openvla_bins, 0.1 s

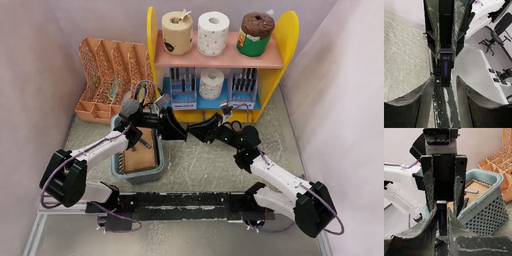R -5 -1 744, -90 -43 -7, 14 -44 89, 12. L -30 21 761, 99 13 -10, -15 44 -89, 30. Camera 951, 3 -51 -86

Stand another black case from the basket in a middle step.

134 130 129 131 130 134 0 121 128 131 130 123 123 86
